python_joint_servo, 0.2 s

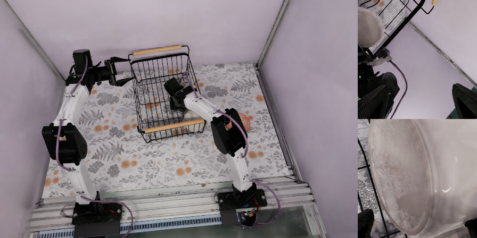R joints 31 123 101 -47 24 35, 458 -116 90, 46 -19 -87, -18 -98 12, 93. L joints -3 121 113 -25 62 -103, 523 127 296, 35 -90 -25, 69 7 72, 70. Camera -128 -38 1000, 48 -3 -87, -9 -100 -2
right.servo_j([0.539, 2.154, 1.763, -0.827, 0.413, 0.607])
right.gripper.move(0.093)
left.servo_j([-0.053, 2.107, 1.973, -0.432, 1.080, -1.799])
left.gripper.move(0.070)

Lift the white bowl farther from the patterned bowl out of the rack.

right.servo_j([0.536, 2.077, 1.741, -0.748, 0.297, 0.533])
right.gripper.move(0.094)
